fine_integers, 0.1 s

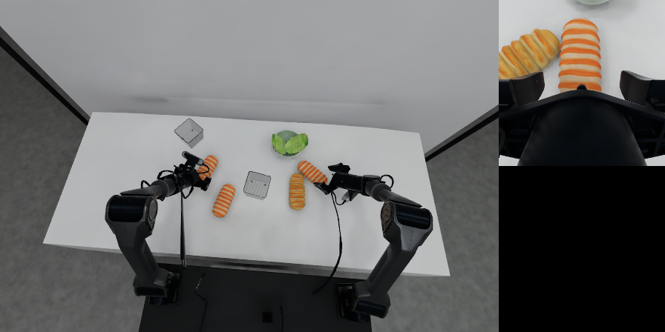R 443 -250 66, 41 50 -77, 77 -63 0, 91. L 409 265 71, 51 -22 -83, 41 91 1, 90. Camera 51 44 1047, 39 2 -92, 7 -100 1
44286,-25044,6620,-24460,-11615,-8941,9117,40908,26511,7138,5392,24959,-1540,8983

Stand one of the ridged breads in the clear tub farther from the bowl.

44306,-25046,6633,-24458,-11621,-8960,8980,41391,26753,6706,5146,24907,-1661,9026
